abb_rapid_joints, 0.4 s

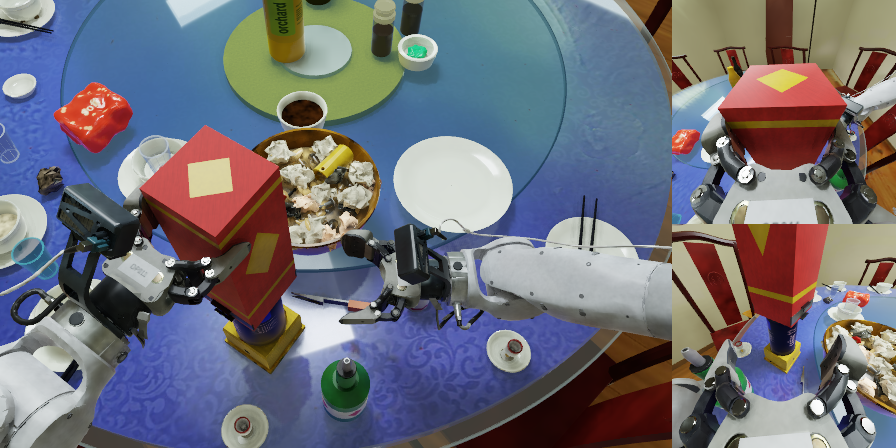R joints -143 65 113 -100 6 -29 -50, 453 16 224, 18 98 0, 98 -18 0, 115. L joints -20 -7 5 -124 -12 -3 -9, 462 158 422, 71 -70 2, -70 -71 -1, 117. Camera 137 77 900, 51 -9 -85, -18 -98 0
T_ROB_R: MoveAbsJ [-143.0,65.3,112.8,-99.6,5.9,-28.9,-49.7], vmax, fine, tool0;
T_ROB_R: g_MoveTo 115.0;
T_ROB_L: MoveAbsJ [-19.7,-7.2,5.0,-124.0,-11.7,-3.0,-8.6], vmax, fine, tool0;
T_ROB_L: g_MoveTo 116.7;

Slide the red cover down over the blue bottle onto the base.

T_ROB_R: g_MoveTo 116.1;
T_ROB_L: MoveAbsJ [-14.5,-5.9,9.8,-126.3,-5.3,-3.1,-1.3], vmax, fine, tool0;
T_ROB_L: g_MoveTo 76.3;
